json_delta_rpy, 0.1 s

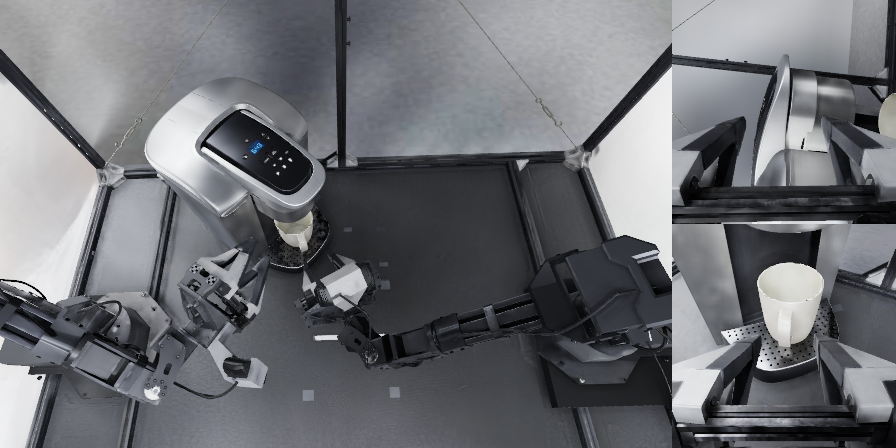R 118 55 153, 84 44 -31, 47 -88 1, 39. L 73 138 298, 82 -57 -1, -9 -11 -99, 59. Camera -143 18 841, 44 0 -90, -3 -100 -2

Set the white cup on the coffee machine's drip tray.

{"right": {"position": {"x": 0.2, "y": 0.1, "z": 0.4}, "grip": 0.67}, "left": {"grip": 1.00}}
